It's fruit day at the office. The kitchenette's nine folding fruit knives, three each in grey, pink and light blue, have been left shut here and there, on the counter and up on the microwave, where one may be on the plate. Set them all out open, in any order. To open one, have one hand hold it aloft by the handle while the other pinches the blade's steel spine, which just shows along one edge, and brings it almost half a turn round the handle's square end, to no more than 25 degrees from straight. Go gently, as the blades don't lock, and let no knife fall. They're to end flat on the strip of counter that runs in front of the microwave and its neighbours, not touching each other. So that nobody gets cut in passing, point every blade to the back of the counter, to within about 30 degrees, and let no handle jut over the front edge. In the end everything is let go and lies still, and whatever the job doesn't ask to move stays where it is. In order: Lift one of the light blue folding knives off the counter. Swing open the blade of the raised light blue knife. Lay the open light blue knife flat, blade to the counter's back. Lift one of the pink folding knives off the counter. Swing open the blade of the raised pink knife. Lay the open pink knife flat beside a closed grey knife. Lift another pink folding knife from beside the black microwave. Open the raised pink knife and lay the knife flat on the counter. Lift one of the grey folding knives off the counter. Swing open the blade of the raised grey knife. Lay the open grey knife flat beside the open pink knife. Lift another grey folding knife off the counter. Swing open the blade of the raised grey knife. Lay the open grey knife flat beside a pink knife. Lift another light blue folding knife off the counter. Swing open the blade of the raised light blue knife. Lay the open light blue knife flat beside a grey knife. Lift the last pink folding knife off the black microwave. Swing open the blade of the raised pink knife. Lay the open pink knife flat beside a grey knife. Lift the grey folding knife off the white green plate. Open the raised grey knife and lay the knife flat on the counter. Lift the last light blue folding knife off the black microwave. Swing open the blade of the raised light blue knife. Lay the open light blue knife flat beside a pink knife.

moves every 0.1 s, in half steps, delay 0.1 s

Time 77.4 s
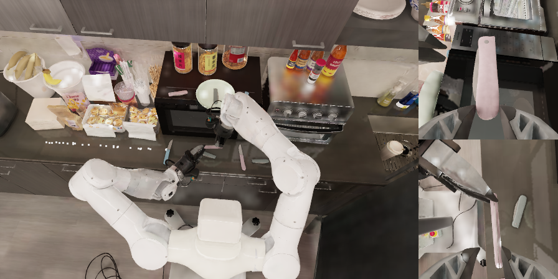C560 R514740390477597496513507599019e569666325 L503751392567506574504599489020e414685325

R497526501 L506496499506508516490
R497522498 L504496501504506515490
R496512499 L502494501503504509490
R496510499 L503496499503504509490
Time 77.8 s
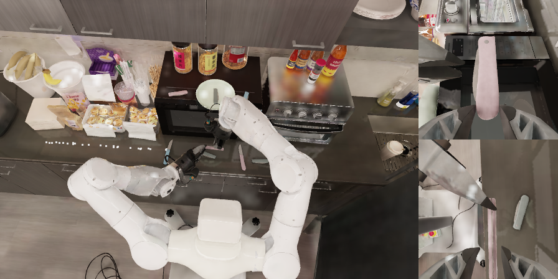C560 R513745390477597495513508599019e569667327 L504751392570512570491599492020e417678323

R497512501 L503498499504506512490
R497516498 L503496499504506515490
R496514499 L502496501504506515490
R497512501 L502494501504506512490
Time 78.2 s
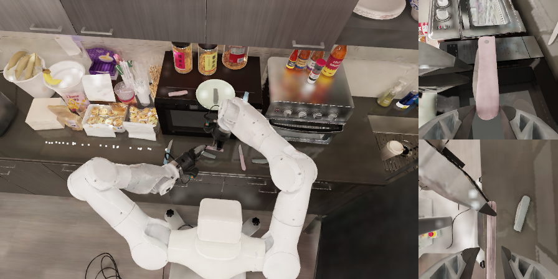C560 R512747390477597495513508599019e569668327 L505751392571516568483598494020e419675322

R498506499 L499496502503502507490
L499496502
hold
hold
